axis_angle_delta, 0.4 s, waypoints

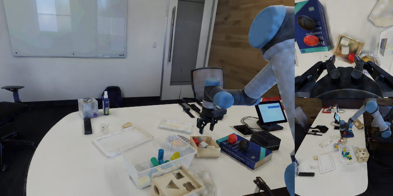R 642 1 135, 4 -9 -99, -17 98 -10, 66. Camera -155 625 650, 90 -29 -34, -29 -96 6

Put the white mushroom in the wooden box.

position: 1.9 0.2 6.3; rotation: 0.93 0.38 -0.03 5.8; gripper: 8.5
